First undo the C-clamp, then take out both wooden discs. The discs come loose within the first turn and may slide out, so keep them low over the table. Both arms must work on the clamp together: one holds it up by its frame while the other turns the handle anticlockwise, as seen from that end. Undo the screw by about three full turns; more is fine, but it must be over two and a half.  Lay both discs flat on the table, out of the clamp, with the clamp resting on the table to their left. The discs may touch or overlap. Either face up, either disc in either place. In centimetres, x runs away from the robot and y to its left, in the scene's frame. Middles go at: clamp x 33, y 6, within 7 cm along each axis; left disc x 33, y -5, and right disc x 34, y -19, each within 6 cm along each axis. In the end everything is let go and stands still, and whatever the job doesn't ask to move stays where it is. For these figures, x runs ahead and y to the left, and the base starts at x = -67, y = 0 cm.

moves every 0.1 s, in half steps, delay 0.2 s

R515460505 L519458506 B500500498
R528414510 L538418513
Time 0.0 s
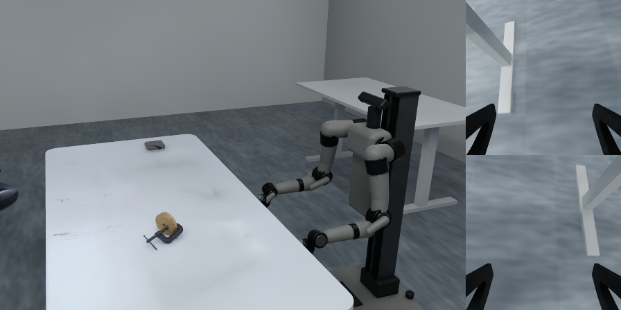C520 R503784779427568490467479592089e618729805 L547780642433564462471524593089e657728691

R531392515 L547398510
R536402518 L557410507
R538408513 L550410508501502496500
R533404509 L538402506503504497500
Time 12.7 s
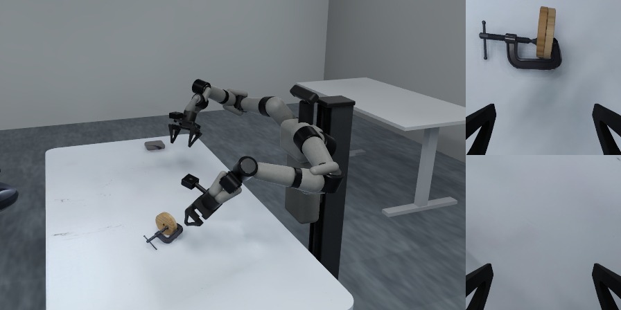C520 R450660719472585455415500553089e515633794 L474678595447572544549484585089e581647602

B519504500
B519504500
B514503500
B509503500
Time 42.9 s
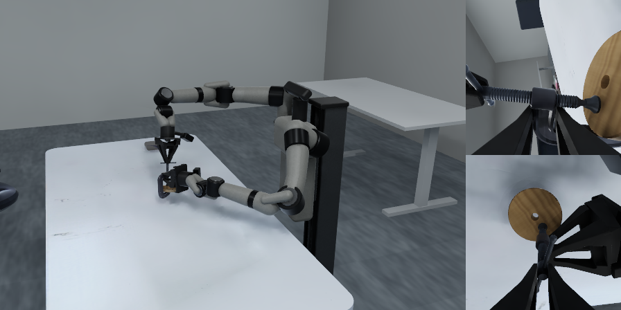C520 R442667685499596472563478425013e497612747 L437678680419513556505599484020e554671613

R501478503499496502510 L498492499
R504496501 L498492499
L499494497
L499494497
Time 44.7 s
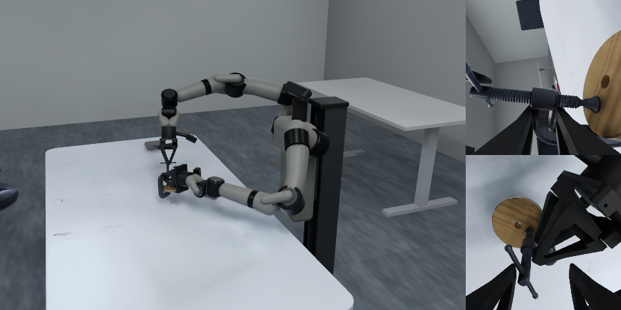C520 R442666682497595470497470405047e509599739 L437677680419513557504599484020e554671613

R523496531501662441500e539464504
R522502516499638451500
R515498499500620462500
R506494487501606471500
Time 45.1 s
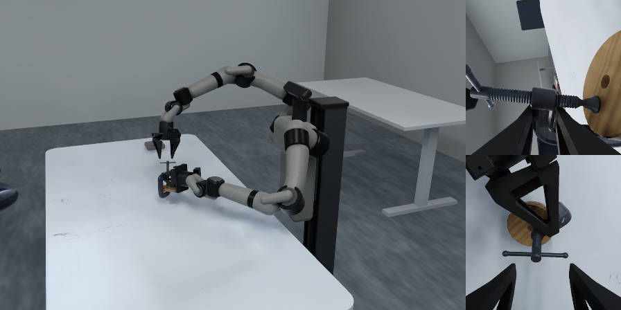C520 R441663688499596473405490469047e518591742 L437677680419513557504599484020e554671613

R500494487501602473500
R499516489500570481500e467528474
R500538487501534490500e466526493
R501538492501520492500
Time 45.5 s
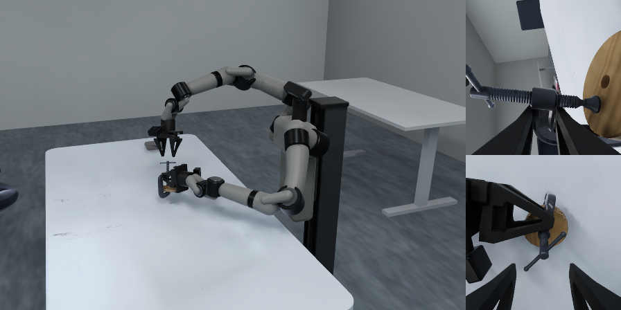C520 R442661687499596473411512545047e517592734 L437678680419513557504599484020e554671613

R500520500502512494500
R499502497499516496493
R499498496500526494493
R497500497499518496478
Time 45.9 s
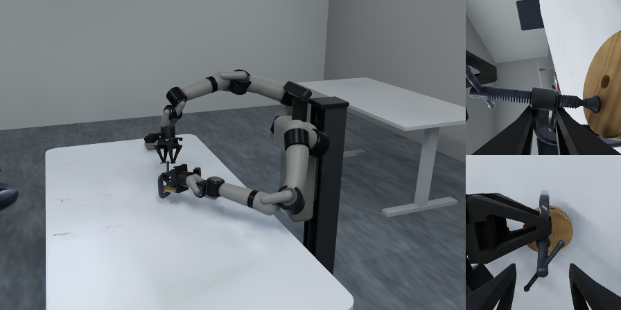C520 R443667686500596474420516558046e512596733 L437678680419513557504599484020e554671613

R499504497501504498482
R501500498500500500492
hold
hold
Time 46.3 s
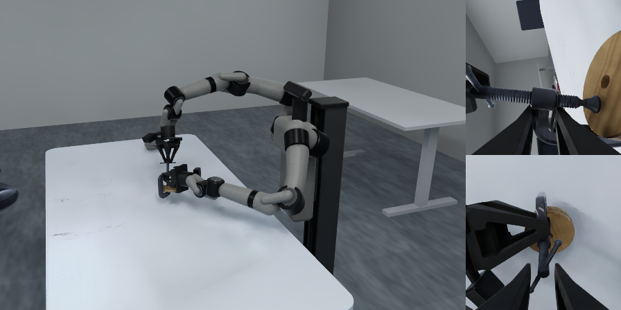C520 R442667686500596473426518565021e511597732 L437678680419513557505599484020e554671613

hold
R499498497499474508479
R500500500501446515479
R504498499499418521490 L499496502
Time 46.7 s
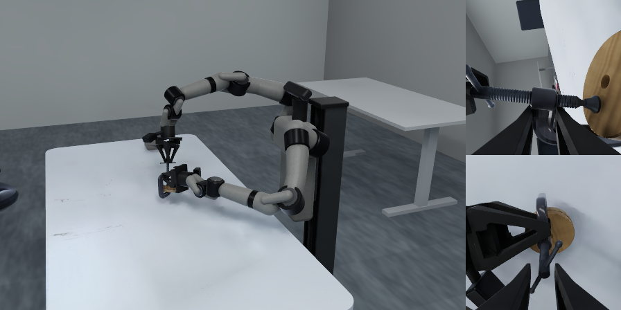C520 R442667685500596474424517563016e512597733 L437678680419513557505599484020e554671613

R504492499497400527491 L499492502
R504492499499392529491e510486565 L499492502
R504494501499392529491e500498563 L499492502
R504494501497394527491 L499494502
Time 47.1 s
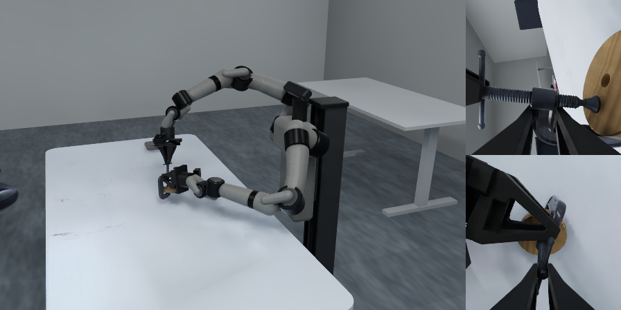C520 R442668685500596474400501506009e514593740 L437678680419514557505599484020e554671613

R503496503499396527491
R503500503499394529491
R504500499499392527491
R503500499499394527491e458540505
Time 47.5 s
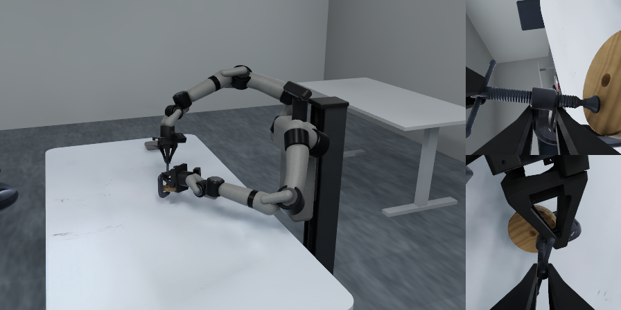C520 R442666686499596473428480433009e513595749 L437677680419513557504599484020e554671613

R503502497499394527491e454544491 L499502496
R503504499497396527491 L501504498
R503506499497396527491 L499504497
R501506496499396527491 L501500498
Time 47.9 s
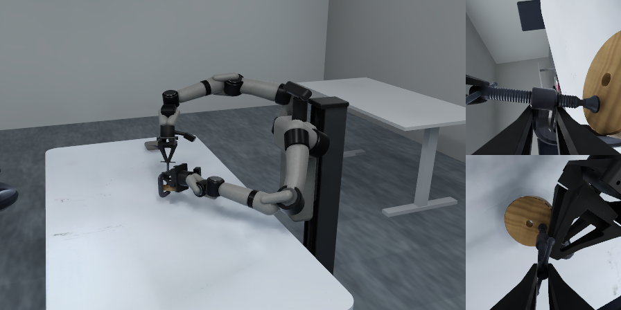C520 R442666686499596473503473404009e505603749 L437677681419513557504599484020e554671613

R503506497499390527491
R502488507499428516539e468546514
R499460515501458509539e490510505
R497462516503480505531 L499494502
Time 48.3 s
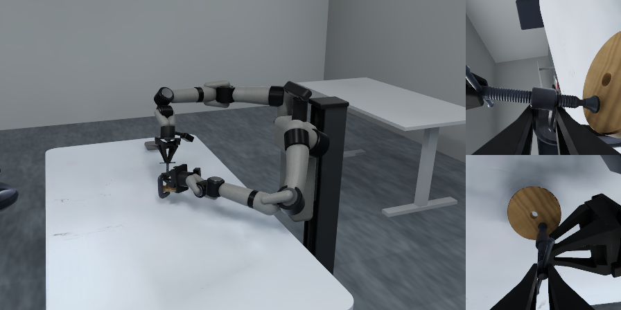C520 R442667685499596471563478425013e498612748 L437678680419513557505599484020e554671613

R501480503499496502510 L498492499
R503500503 L498494499
R501502504 L498494499
R500500506 L498496499
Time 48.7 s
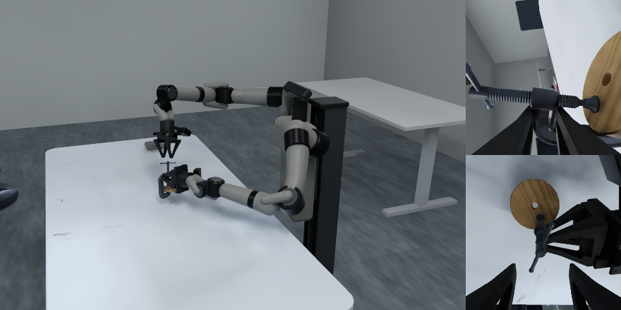C520 R442662686500596471573480435047e496613748 L437678680419513557505599484020e554672613

R498500506
R499502504
hold
hold
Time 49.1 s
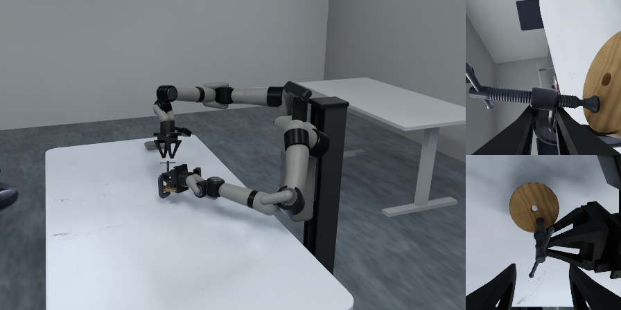C520 R442662686500596471573480435047e497613748 L437678680419513557505599484020e554672613

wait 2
R500498500501544485500
R500498500501590473500
R484474499504620476500e579422402
R473448491503638480500e577428460
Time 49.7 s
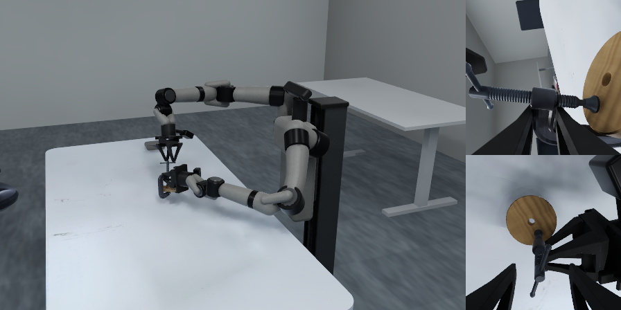C520 R445667688507596473562475426047e499610745 L437678680419513557505599484020e554672613

R462446500506662475500e577426509
R459448516510684465500e579422535
R471454530508700450500e580420546
R491466539504702438500e575428542
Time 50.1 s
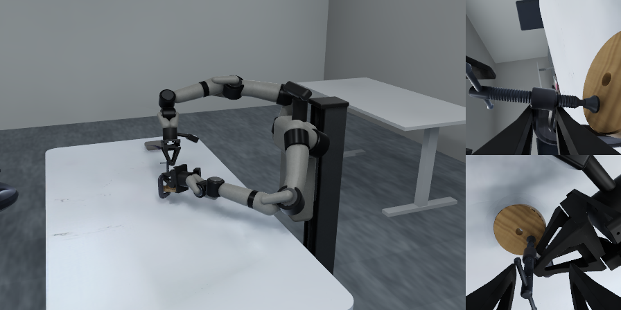C520 R445667682501595470518470406047e507601739 L437678680419513557505599484020e554671613

R513478538501686435500e559444524
R523492531501662439500e539462503
R523500518500640449500
R515496501500620462500
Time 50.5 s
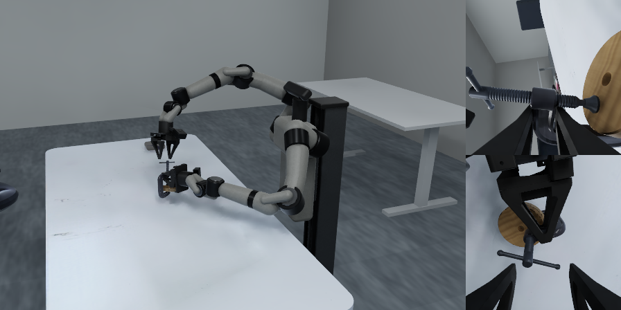C520 R440662685496596472419481445047e517592742 L437677680419513557504599484020e554671613

R507494485501604471500
R498490487500602475500
R499516489500570481500e467526474
R500534487502534488500e467526491
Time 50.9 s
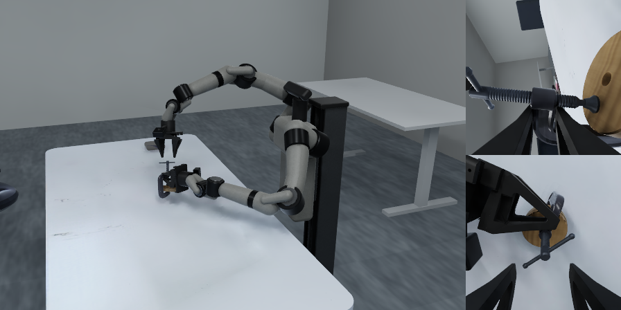C520 R443661687500596473405509531047e517591737 L437678680419513557505599484020e554671613

R501536492501522492500
R496516499501512498500
R499500497501516496493
R499494497500528494493
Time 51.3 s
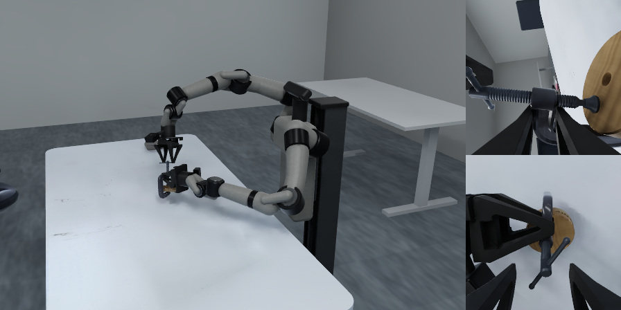C520 R443667686501596473418516556047e512596733 L437678680419513557505599484020e554671613

R499498496499518496478
R501502498501504498482
R499498497500500500492
hold
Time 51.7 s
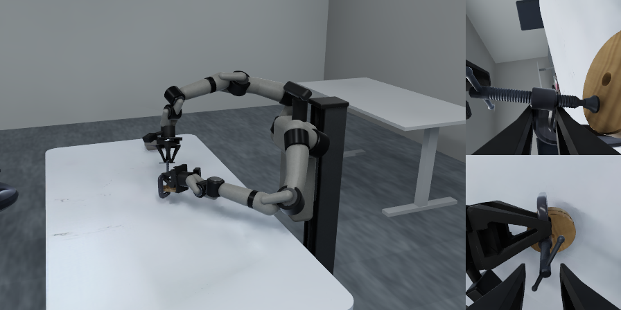C520 R443667685500596473427518565026e511597732 L437678680419513557505599484020e554671613

hold
hold
R500498500499474508479
R500498500501446515479
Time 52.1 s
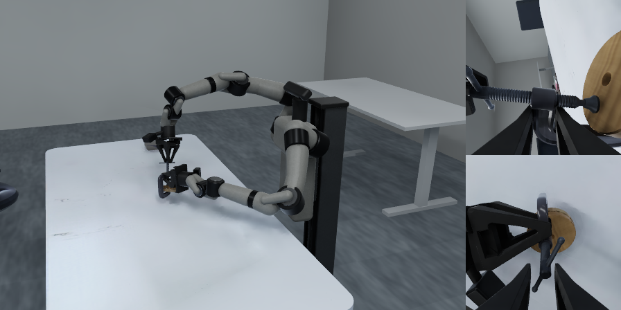C520 R442666685500596473427518565021e512597732 L437678680419513557505599484020e554672613

R505496497499416521490 L502496501
R504492499499398527491 L500492500
R505492497499394529491e512486565 L501492503
R504492499497394528491e502498564 L501492503
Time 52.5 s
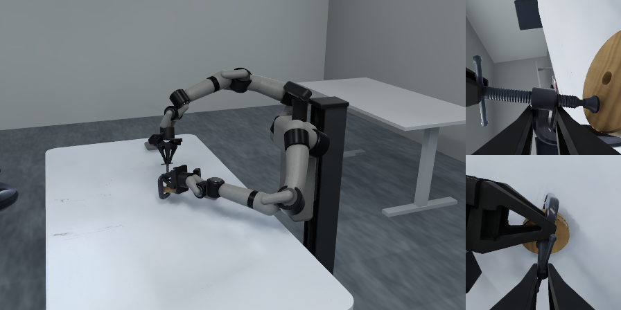C520 R442668685500597474404507526010e513594738 L437679680419514557506599484020e554672613

R504494499495394528491 L499492502
R504496501497394528491
R503498503499394529491
R504498499499394527491
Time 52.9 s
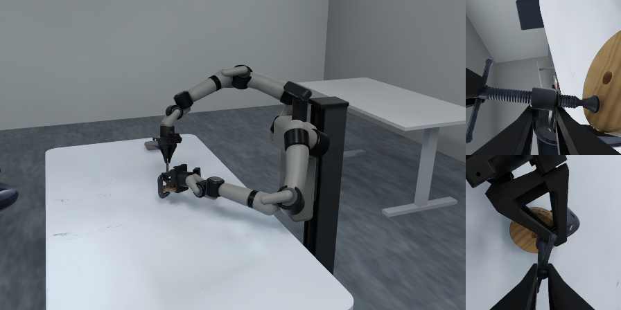C520 R442667686499596473415485449009e514594748 L437677680419513557504599484020e554671613

R503498497499394527491e459538503
R502500494497394527491e454544491 L499502496
R501502496496394526491 L499502496
R501504496497396527491 L499502496
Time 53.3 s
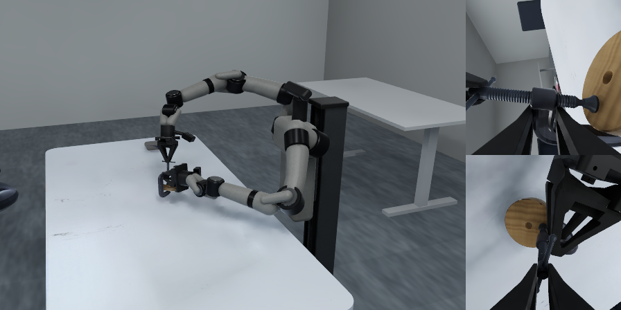C520 R442666686499597474483474405009e508600750 L437677681419512557504599485020e554672613

R503502497497396527491
R505504497498392525491
R504486506497428514539e472544516
R501460517499458508539e491508508
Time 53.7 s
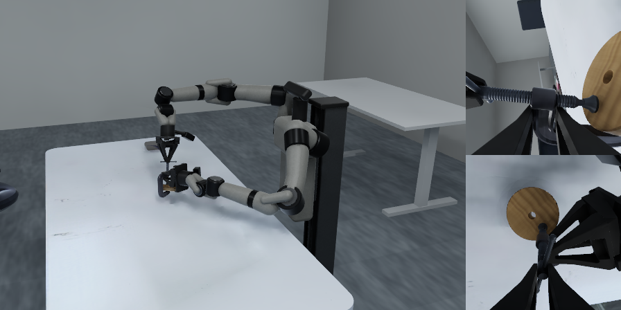C520 R441666685498596473554478419009e499609746 L437677680419513557504599484020e554671613

R499458515501480504531 L501494503
R504476501500496500510 L499494502
R506494500 L501494503
R506496500 L499494502
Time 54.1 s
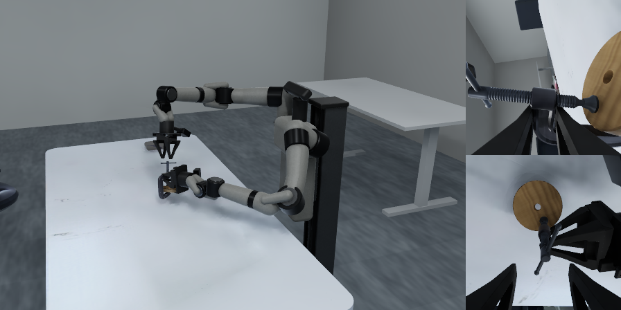C520 R441662687499596471573481434047e496613748 L437678680419514557505599484020e554671613

R504498501 L500496500
R504498501 L500496500
R504498501
hold
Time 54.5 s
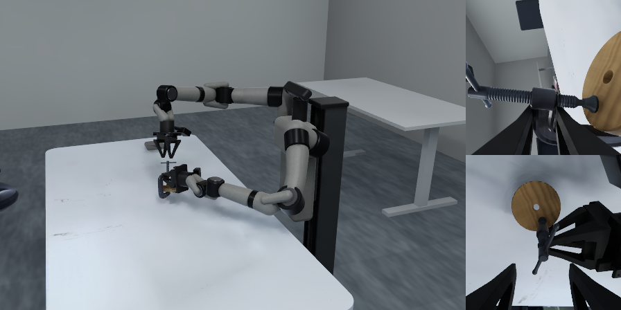C520 R441662687500596472573481434047e497612747 L437678680419513557505599484020e554671613

hold
R500498500500544487500
R500498500500590475500
R484476499503622478507e580424405
R471450492504642480507e576428462
R459448503508666475509e577426509
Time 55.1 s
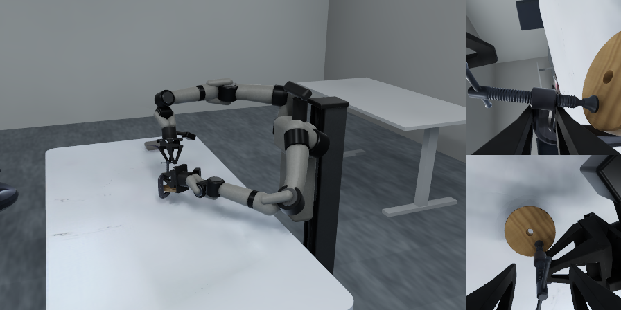C520 R447669687509596473553472420048e501607742 L437678680419513557505599484020e554671613

R456448519510688463506e579422535
R467454535511704449509e580420546
R486468548507708435507e575428542
R507480549504696432509e563442527
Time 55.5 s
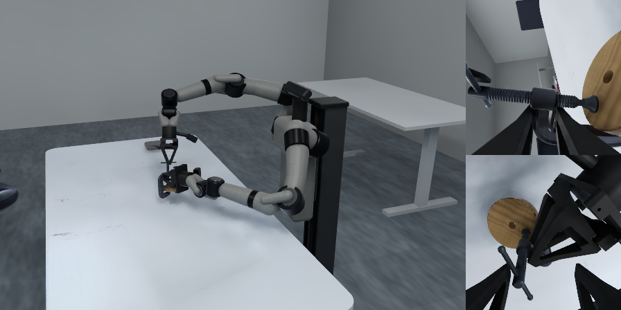C520 R443665681498595469500469405059e509599739 L437678680419513557505599484020e554671613

R523496539503672435506e542460506
R526502523501648446508e522478484
R520502509502628456506
R511504497485564480511 L499500497503498497490
